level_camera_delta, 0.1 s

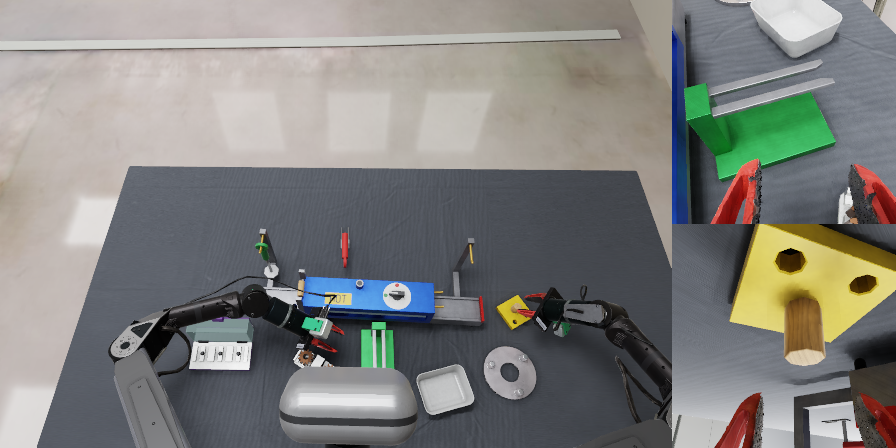R 485 1183 387, -44 82 37, -63 1 -77, 42. L -31 1119 277, 80 53 -28, -36 5 -93, 37. Camera 1261, -2 88 48, 100 2 0

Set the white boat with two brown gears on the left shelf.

R500500500500500500501 L458535482506512519501
